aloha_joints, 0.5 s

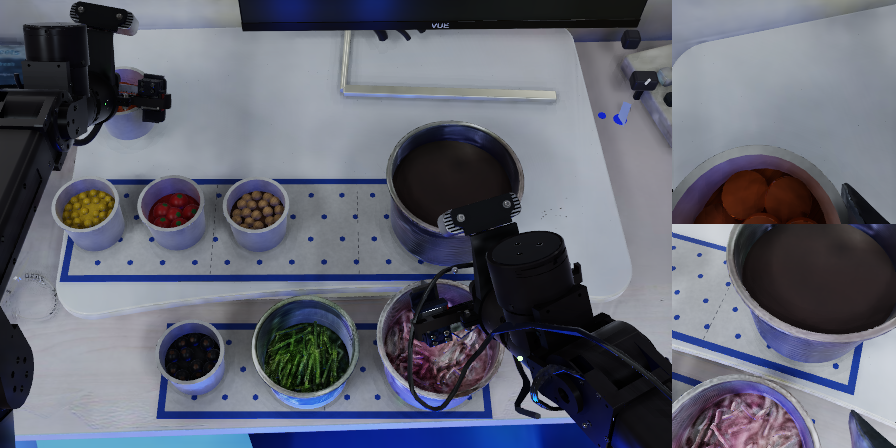R joints 27 73 57 -25 7 6, 350 -150 139, 70 23 -68, 30 -95 0, 87. L joints -2 135 128 -31 5 5, 648 249 91, 74 -14 -66, -18 -98 1, 78. Camera -2 -2 857, 50 -2 -86, -2 -100 1
[-0.042, 2.354, 2.230, -0.544, 0.084, 0.091, 0.89, 0.470, 1.277, 1.001, -0.434, 0.122, 0.102, 0.99]

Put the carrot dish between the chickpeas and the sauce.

[-0.132, 2.267, 2.171, -0.586, 0.164, 0.171, 0.62, 0.294, 1.068, 0.851, -0.470, 0.053, 0.046, 1.00]
